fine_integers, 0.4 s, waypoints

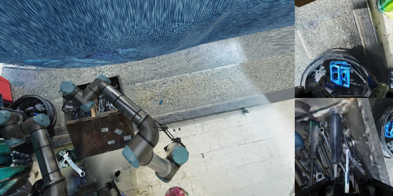R 705 107 282, 18 24 -96, 60 74 30, 21. L 729 439 268, 13 16 -98, -78 63 0, 87. Camera 220 -188 1347, 21 -12 -97, -53 -85 -1
70453,10664,28196,10008,28466,4350,2057,72888,43887,26802,-12748,26636,1327,8730

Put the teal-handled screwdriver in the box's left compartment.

66113,2586,35581,8352,29150,4328,2103,72830,43893,26852,-12594,26692,1407,8760
